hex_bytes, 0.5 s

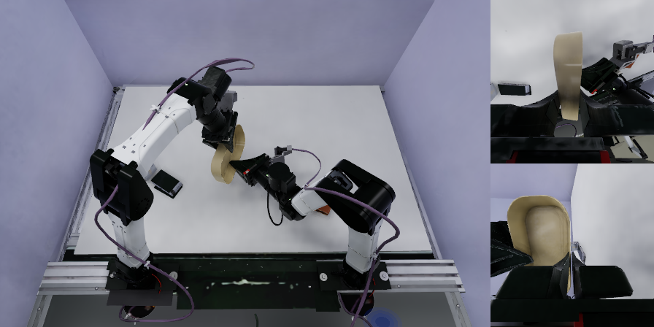R -31 750 441, -62 15 77, 17 98 -6, 2. L -58 672 451, 30 93 21, 93 -24 -27, 35. Camera 849, 0 86 50, 100 0 0

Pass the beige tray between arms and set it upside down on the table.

800800800800800800FFF7FA80F8007FF7F47F9C2A
